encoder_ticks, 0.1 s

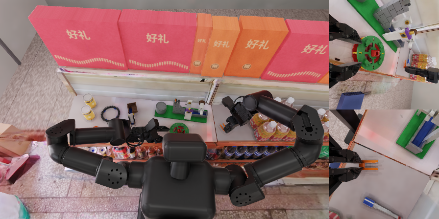R joints -151 -54 153 -113 -130 63 -15, 362 -305 43, 4 2 -100, 49 -87 1, 9. L joints -117 77 -141 -147 70 15 6, 311 45 36, 33 -74 -58, -92 -40 -1, 50. Camera -167 46 1088, 53 3 -85, 8 -100 1
335,1436,3785,758,567,2761,1874,9,712,2925,440,375,2842,2215,2114,50

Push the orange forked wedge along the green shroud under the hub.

354,1491,3736,715,689,2735,1999,0,712,2925,440,375,2842,2215,2114,51
